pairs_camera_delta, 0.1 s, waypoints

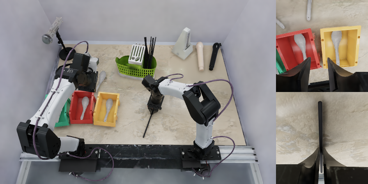R 84 114 1027, -2 47 88, 94 32 -15, 6. L -235 -16 897, 9 3 100, 98 16 -9, 30. Camera 975, 0 -47 -88

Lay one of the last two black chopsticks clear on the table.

R: position x=+7 y=+3 z=-2 rotation rx=-0.3 ry=+1.2 rz=-0.7 grip=-6 | L: position x=+1 y=+0 z=+0 rotation rx=+0.1 ry=+0.1 rz=+0.5 grip=+1
